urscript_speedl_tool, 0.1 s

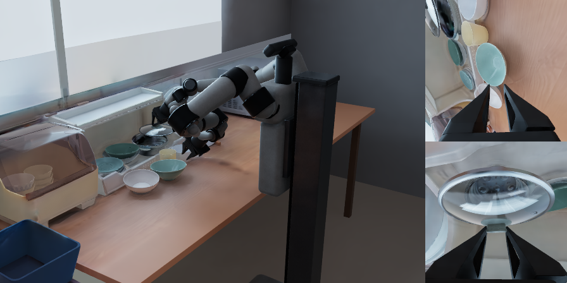R -255 698 2159, -51 75 41, -64 -1 -77, 34. L -104 731 1846, -51 76 41, 63 65 -42, 26. Base. Camera 858, 0 34 94, 100 0 0

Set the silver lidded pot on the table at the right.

speedl(in_tool([-0.003, -0.006, 0.001, 0.02, 0.00, -0.01]), a=5) # right
rq_move(255) # right
speedl(in_tool([0.000, 0.000, 0.000, 0.00, 0.00, 0.00]), a=5) # left
rq_move(177) # left
set_base([0.000, 0.000, 0.00])
